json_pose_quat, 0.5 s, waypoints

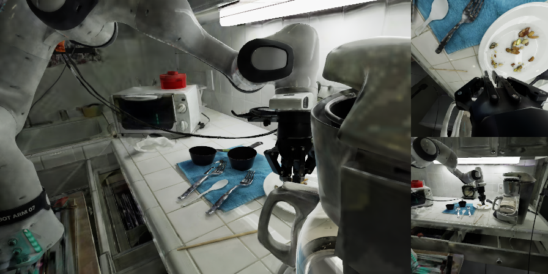R 550 -394 59, -23 -20 -95, 93 -34 -15, 19. Camera 162 -696 374, 47 81 -36, 85 -52 -7
{"arm": {"position": [0.550, -0.394, 0.059], "rotation": [0.014, 0.804, 0.575, -0.152], "gripper": 0.019}}

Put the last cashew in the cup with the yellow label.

{"arm": {"position": [0.559, -0.404, 0.042], "rotation": [0.019, 0.799, 0.580, -0.157], "gripper": 0.018}}
